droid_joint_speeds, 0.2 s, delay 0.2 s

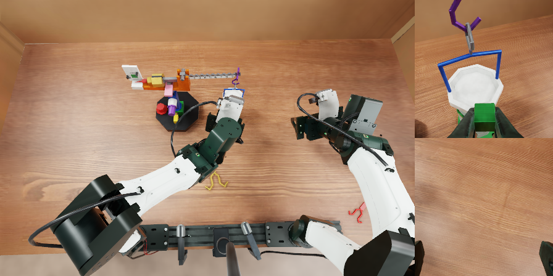R joints -14 76 46 -23 -19 -23, 342 -287 139, 64 16 -75, 24 -97 0, 92. L joints -50 96 48 22 -25 -12, 360 -50 168, 86 -33 -38, -36 -93 1, 15. Camera 61 25 785, 32 0 -95, -2 -100 -1

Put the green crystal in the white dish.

[0.00, 0.00, 0.00, 0.00, 0.00, 0.00, 0.02, 0.02, 0.03, 0.02, 0.01, 0.01, 0.01, 1.00]
